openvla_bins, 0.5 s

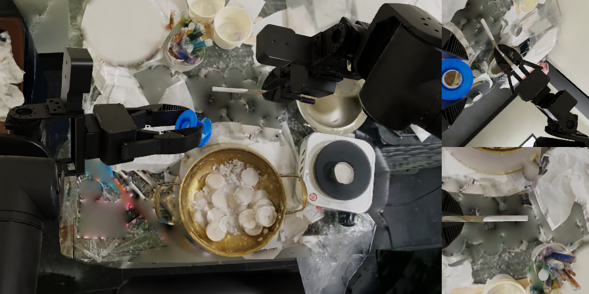R 90 -99 867, -44 19 88, 2 -98 22, 7. L -45 -32 748, 90 -11 43, 41 54 -73, 47. Camera 877, 17 -19 -97

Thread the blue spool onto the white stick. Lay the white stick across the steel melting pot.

160 129 80 125 127 126 0 152 100 123 114 180 88 4
